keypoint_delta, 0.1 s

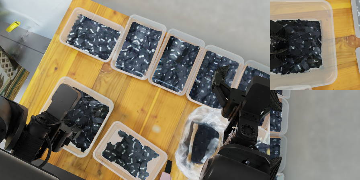R 286 830 214, 30 55 77, 94 -3 -35, 95. L -177 931 82, 14 97 22, 83 0 -55, 17. Camera 960, 0 98 19, 100 0 0

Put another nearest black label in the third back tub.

L500500500494500503506500496
